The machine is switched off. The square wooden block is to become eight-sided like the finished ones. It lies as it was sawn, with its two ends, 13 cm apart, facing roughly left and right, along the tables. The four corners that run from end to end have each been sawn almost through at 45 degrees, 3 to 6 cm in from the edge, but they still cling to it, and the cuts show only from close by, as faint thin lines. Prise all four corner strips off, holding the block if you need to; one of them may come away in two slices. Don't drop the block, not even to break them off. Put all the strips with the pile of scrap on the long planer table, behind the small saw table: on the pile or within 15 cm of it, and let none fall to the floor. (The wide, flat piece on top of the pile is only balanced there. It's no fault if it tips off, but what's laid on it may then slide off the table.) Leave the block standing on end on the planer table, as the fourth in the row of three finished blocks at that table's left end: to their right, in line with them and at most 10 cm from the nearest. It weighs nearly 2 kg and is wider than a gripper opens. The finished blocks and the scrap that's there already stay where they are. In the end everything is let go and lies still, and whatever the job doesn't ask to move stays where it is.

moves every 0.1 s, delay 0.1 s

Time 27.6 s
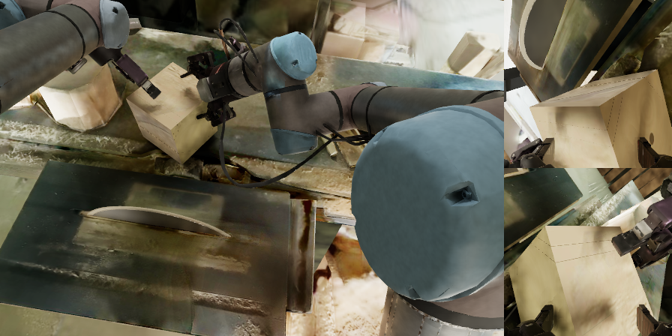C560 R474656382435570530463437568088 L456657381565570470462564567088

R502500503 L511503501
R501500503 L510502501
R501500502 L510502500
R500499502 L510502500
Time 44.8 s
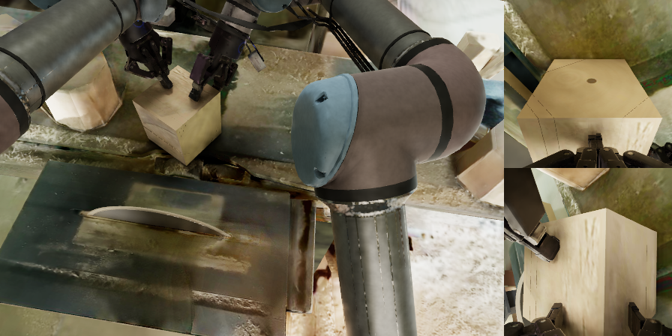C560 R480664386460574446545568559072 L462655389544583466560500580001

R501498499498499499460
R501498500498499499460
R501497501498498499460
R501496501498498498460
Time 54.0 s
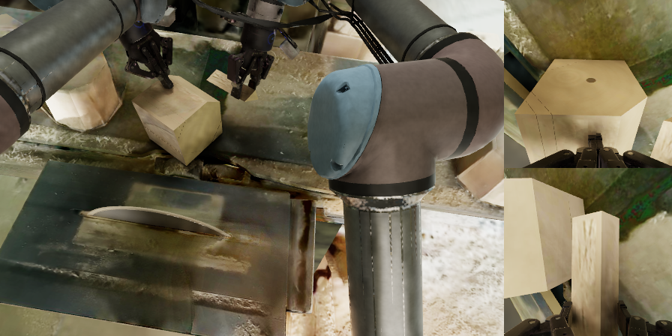C560 R506668394480587456567545559051 L462656389545583467560499580001

R567529469516515487490 L499502499
R567528462516516488490 L499502499
R566527456516516488490 L499502499
R564526450516516488490 L499502499
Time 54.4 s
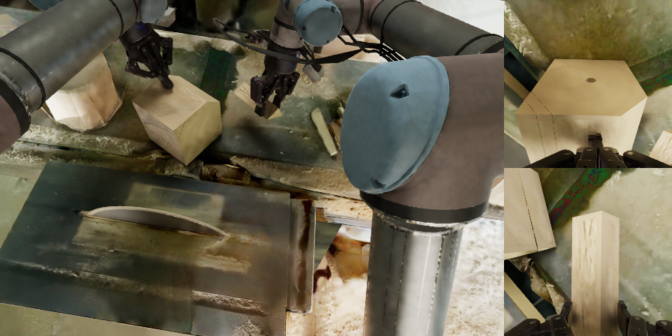C560 R522675387485594470577530556051 L462656389545583467560499580001

R562524445515516489490 L499502499
R558523442515516489490 L499502499
R554520441514516490490 L499501499
R549518442513515491490 L499501499
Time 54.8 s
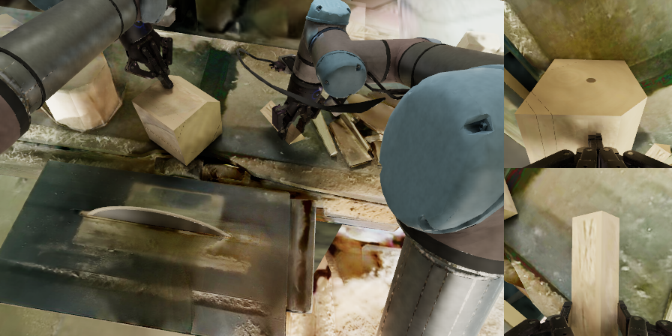C560 R537682375491598484586516548051 L462656389545583467560499580001

R544515444512514492490 L499502499
R538513448510512493490 L499502499
R532510455509510494490 L499502499
R525508463507508496490 L499502499
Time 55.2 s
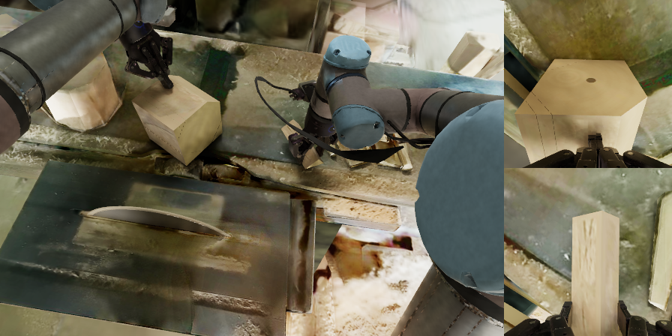C560 R547686361497600494592505539051 L462656389545583467560499580001

R518505473505506497490 L499502499
R512503483504504498490 L499502499
R507501490502503499490 L499501499
R504500495 L499501499
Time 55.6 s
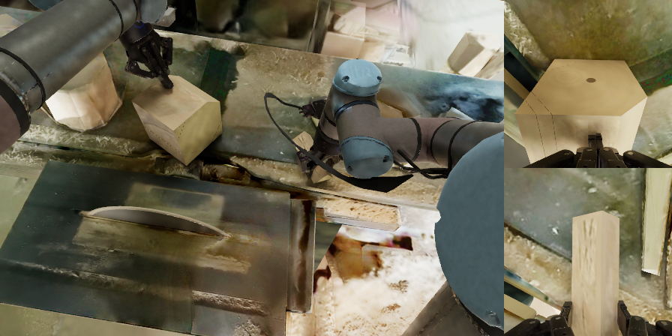C560 R552687354500600499594501534051 L462656389545583467560499580001

R502499498 L499502499
L499502499
L499502499
L499502499
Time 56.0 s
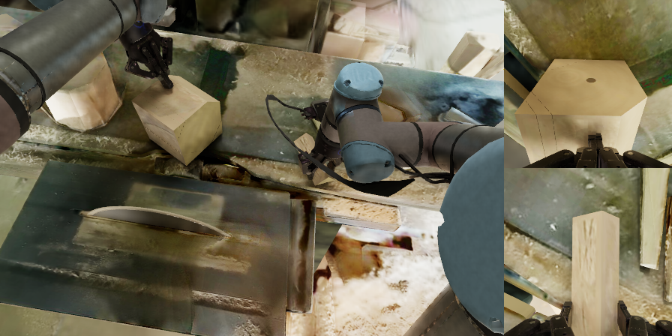C560 R553687353500600500595500533051 L462656389545583467560499580001

L499502499
L499502499
R500504500 L499502499
R500507500 L499501499
R500511500 L499502499
R500514500 L499502499
R500515500 L499502499
R500515499 L499502499
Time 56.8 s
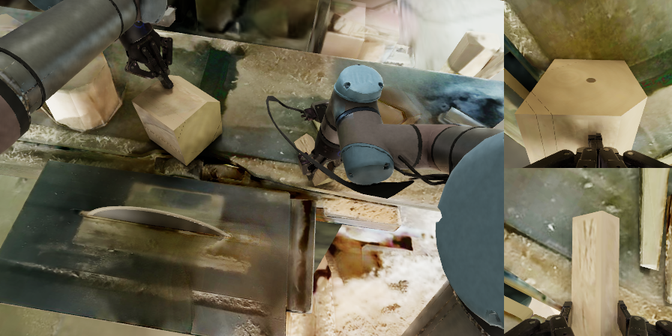C560 R553689353500600500595500532051 L462656389545583467560499580001

R500514499 L499502499
R500514499 L499502499
R500512499 L499502499
R500511500 L499501499
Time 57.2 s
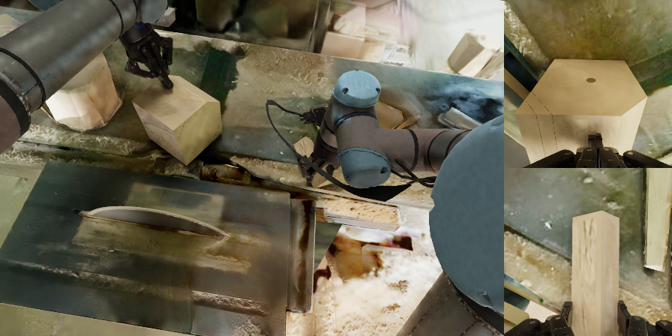C560 R553692353500600500595500532051 L462656389545583467560499580001

R500508500 L499501499
R500507500 L499502499
R500505499 L499502499
R500504499 L499502499
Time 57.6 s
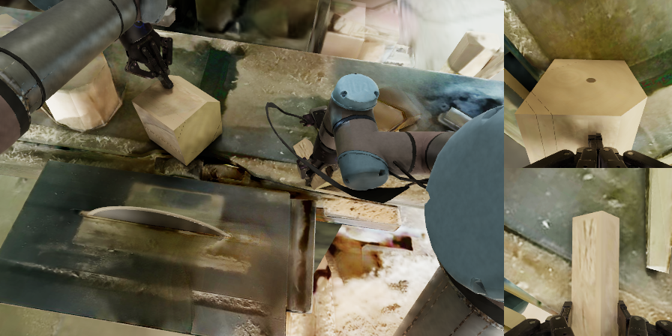C560 R553694353500600500595500532051 L462656389545583467560499580001

R500503499500499500518 L499502499
R499502499500499500518 L499502499
R499501500500499500518 L499502499
R499501500500500500518 L499501499
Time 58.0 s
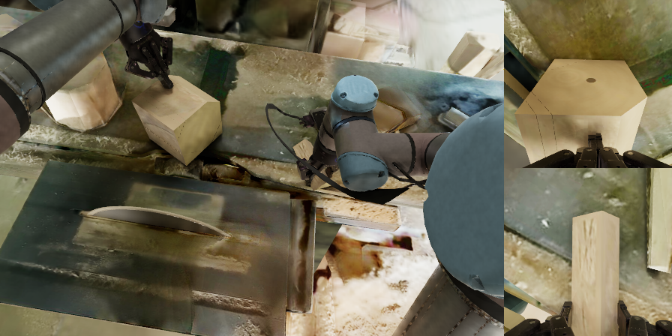C560 R553695353500600500595500533052 L462656389545583467560499580001

R499500500500500500516 L499501499
L499501499
L499502499
L499502499
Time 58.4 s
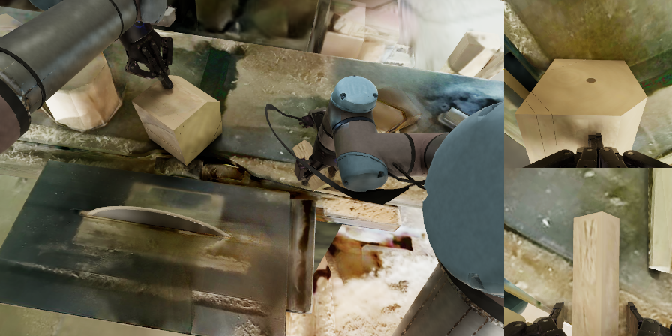C560 R553695353500600500594500533069 L462656389545583467560499580001

L499502499
L499502499
L499502499
L499502499
R501496500 L499501499
R501492500 L499502499
R501475500500500500519 L499502499
R501459500500500500519 L499502499
R501458500500500500519 L499502499
R500463500500500500519 L499502499
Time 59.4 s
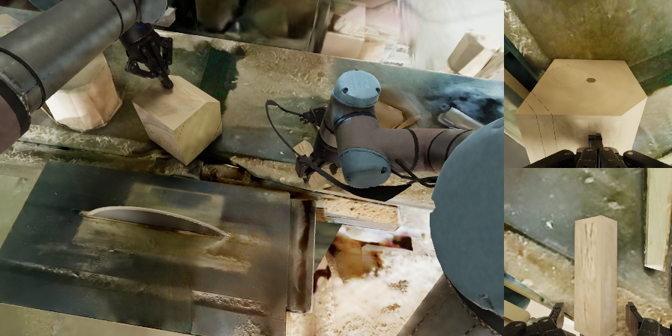C560 R553690353500600500595500533075 L462656389545583467560499580001

R500475500500500500507 L499502499
R500486500 L499502499
R500493500 L499501499
R500497500 L499502499
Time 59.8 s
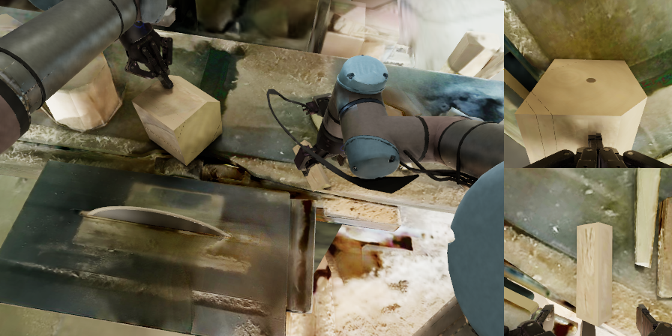C560 R553683353500600500595500533087 L462656389545583467560499580001

L499502499
L499502499
L499502499
L499502499
R498499502500499498500 L499501499
R489498507500495494500 L499501499
R475495514501491487500 L499502499
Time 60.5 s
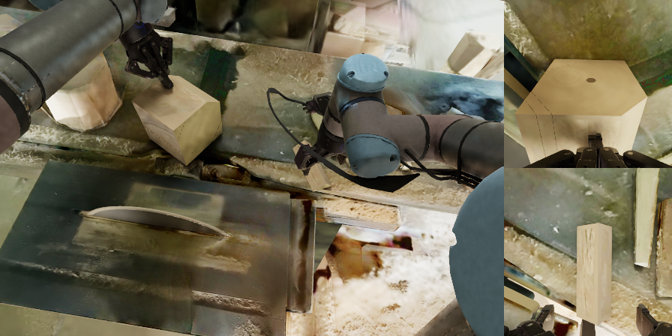C560 R553682353500600500594500533088 L462656389545583467560499580001

R455492522502485479500 L499502499
R432486529505480472500 L499502499
R407478532510475466500 L499502499
R382469530515472463500 L499501499
